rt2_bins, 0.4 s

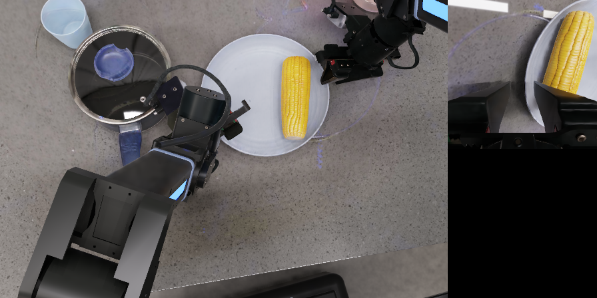R 409 -221 37, -9 43 -90, 5 90 43, 30. L 382 4 36, 40 -23 -89, -24 91 -34, 40. Camera 174 36 852, 20 -5 -98, -25 -97 0

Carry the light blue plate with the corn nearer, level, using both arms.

0 127 130 121 128 128 128 163 130 127 121 128 128 128 139
